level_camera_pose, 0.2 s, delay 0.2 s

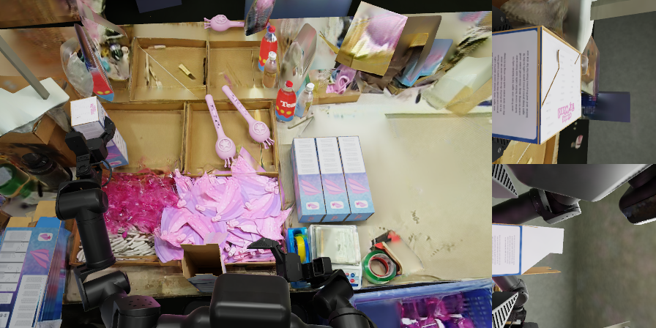R 1 977 151, -89 -45 -6, -6 -1 100, 108. L -524 1013 649, -25 27 93, 97 1 26, 83. Camera 1282, 0 90 43, 100 -1 0
R500744288411455494494499600108 L369753412475527593597501526083

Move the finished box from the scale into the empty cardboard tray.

R500745286411455493492499600108 L367759413474526593596499527067
